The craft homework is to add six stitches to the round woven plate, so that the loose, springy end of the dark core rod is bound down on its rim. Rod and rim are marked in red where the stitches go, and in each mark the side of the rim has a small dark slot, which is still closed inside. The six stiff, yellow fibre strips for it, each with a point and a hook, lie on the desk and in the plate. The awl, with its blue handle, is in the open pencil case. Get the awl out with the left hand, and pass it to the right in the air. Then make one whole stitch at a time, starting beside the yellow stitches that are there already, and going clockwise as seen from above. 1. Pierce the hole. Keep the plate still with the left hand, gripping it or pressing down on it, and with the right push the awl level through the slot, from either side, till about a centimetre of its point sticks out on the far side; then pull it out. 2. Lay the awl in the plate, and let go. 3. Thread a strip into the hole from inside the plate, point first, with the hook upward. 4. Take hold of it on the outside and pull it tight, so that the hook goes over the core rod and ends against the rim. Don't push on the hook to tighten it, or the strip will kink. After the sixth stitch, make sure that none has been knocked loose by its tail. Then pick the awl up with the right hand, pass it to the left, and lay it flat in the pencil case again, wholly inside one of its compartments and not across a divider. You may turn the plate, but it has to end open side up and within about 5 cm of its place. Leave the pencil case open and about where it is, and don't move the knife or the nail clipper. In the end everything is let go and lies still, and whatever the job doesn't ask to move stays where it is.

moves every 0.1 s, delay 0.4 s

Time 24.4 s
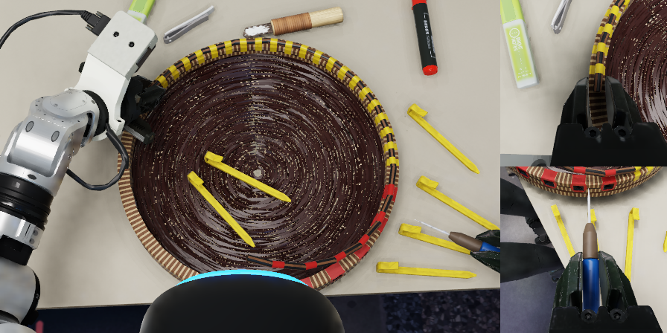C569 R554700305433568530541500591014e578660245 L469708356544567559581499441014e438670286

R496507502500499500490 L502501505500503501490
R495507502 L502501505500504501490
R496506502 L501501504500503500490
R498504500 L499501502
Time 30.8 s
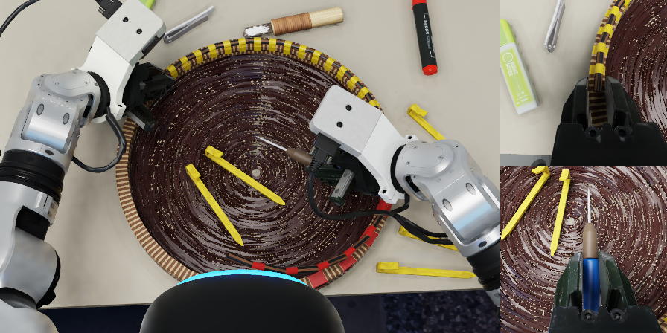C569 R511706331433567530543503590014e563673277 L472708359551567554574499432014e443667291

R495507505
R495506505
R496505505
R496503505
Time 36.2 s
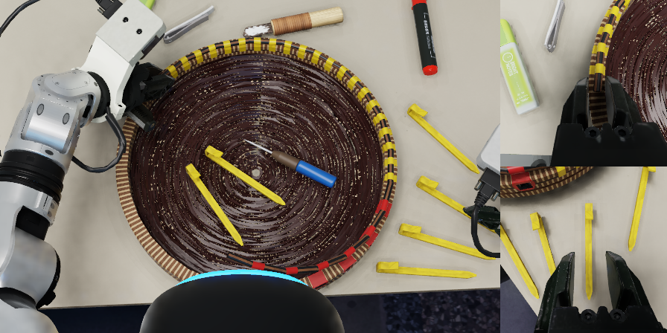C569 R557707321447578534554500584027e577661259 L472708359551567554574499432014e443667291

R494511504
R488521507
R485527508
R486525508
R490520506
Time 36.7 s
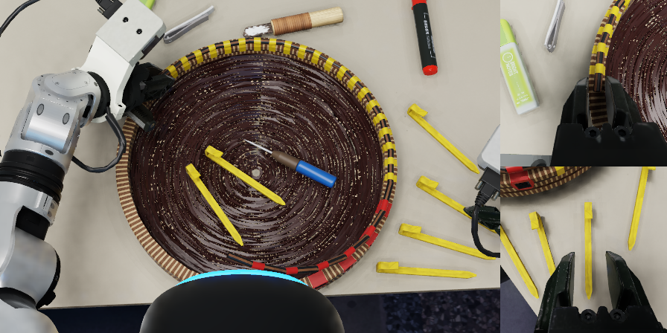C569 R557707321447578534554501584027e577662260 L472708359551567554574499432014e443667291

R492514505
R492511504
R494507503
R496506501
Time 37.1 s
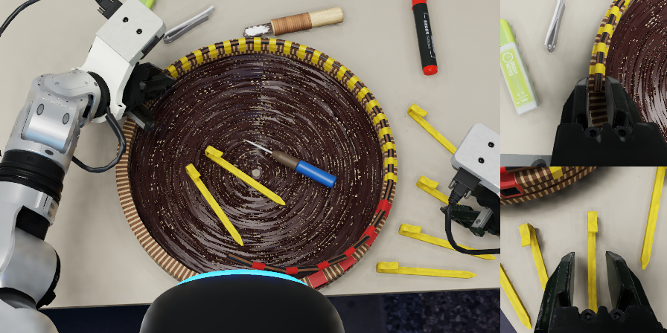C569 R552715324446578533554502584027e574667262 L472708359551567554574499432014e443667291

R497506499499499500472
R497506498499499500472
R499506497499500500484
R499506497499500500494
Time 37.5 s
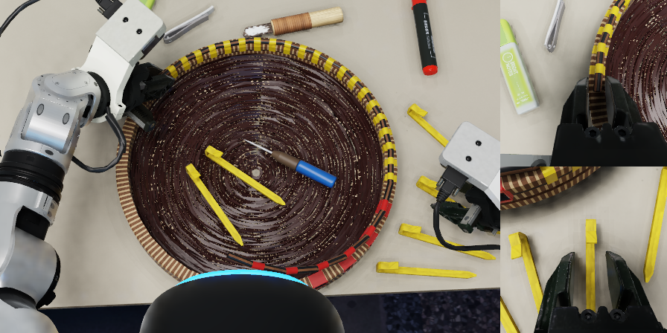C569 R550717326447577534554500584028e573669264 L472708359551567554574499432014e443667291

R499506497499500500494
R499506497498500499494
R499499497
R499493497
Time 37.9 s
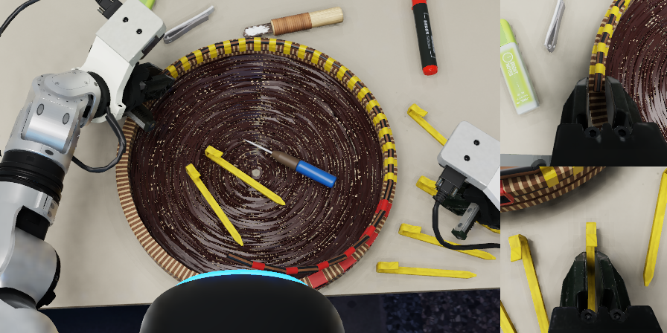C569 R550717326446577534553500585006e573669264 L472708359551567554574499432014e443667291

R493474497
R487458499500498501494
R477449501501497502494
R469451502501496503494
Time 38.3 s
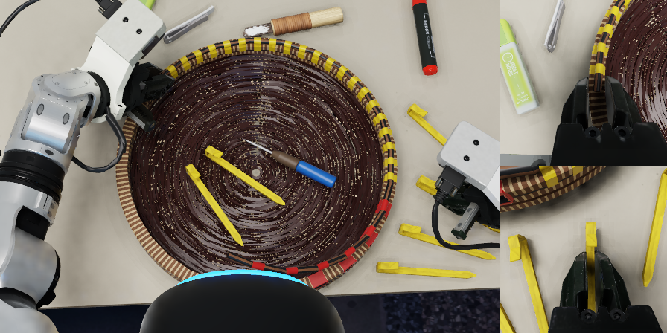C569 R550717326447578534553500585006e573668264 L472708359551567554574499432014e443667291

R461466501500494502494
R457482501500494502494
R460494500499494501494
R459499499499494501494
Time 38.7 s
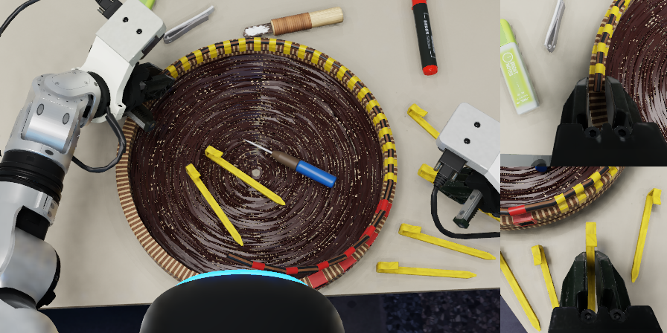C569 R547705326448579533553500585007e575664265 L472708359551567554574499432014e443667291

R459499500500494500494
R457500499500494500494
R461500500500495499494
R466500500500495499494
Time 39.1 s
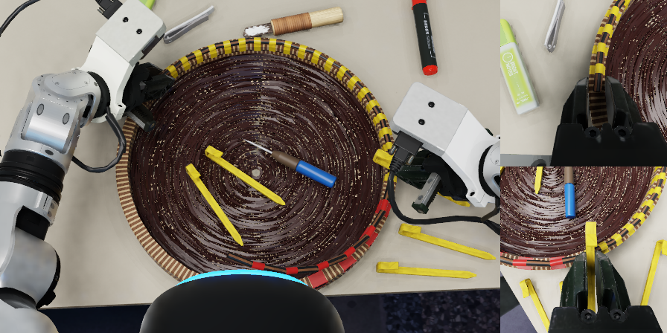C569 R533698327444577529547501588007e573663271 L472708359551567554574499432014e443667291

R472500500500495499494
R477500500501496499494
R481499501501497500494
R486499501
